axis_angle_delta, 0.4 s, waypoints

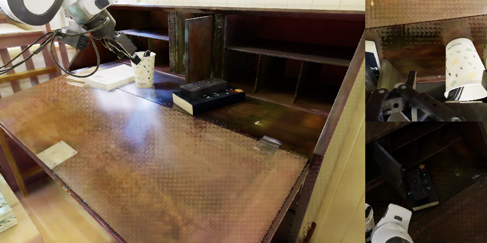R 497 -52 103, 59 -6 -81, 11 99 1, 84. Camera 62 -665 281, 65 60 -47, 67 -74 -1

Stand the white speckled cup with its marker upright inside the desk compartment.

position: -0.6 4.4 -1.4; rotation: -0.10 -0.28 0.95 5.4; gripper: 8.4
